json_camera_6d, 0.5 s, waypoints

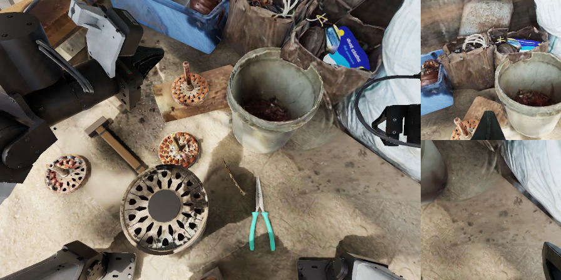R 367 -27 450, 5 -7 100, 100 0 -5, 98. L -89 -140 390, 69 -53 49, 67 72 -17, 0. Camera 723, -2 -42 -91
{"right": {"position": [0.367, -0.027, 0.450], "rotation": [-0.006, -0.998, -0.067, 0.999, -0.003, -0.046], "gripper": 0.098}, "left": {"position": [-0.089, -0.140, 0.390], "rotation": [0.267, -0.446, -0.854, 0.672, 0.721, -0.166], "gripper": 0.000}}

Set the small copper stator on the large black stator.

{"right": {"position": [0.367, -0.027, 0.450], "rotation": [-0.006, -0.998, -0.067, 0.999, -0.003, -0.046], "gripper": 0.098}, "left": {"position": [-0.087, -0.135, 0.435], "rotation": [0.323, -0.528, -0.785, 0.680, 0.707, -0.195], "gripper": 0.000}}
